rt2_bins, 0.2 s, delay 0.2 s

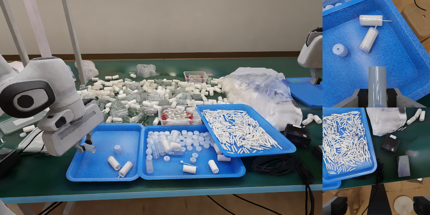R 324 -391 302, -3 0 -100, 0 -100 0, 78. L 278 298 71, -7 -21 -98, -95 32 0, 21. Camera -168 14 498, 85 7 -52, 8 -100 0

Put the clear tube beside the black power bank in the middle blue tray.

0 128 128 128 128 128 128 0 127 112 128 127 128 124 194
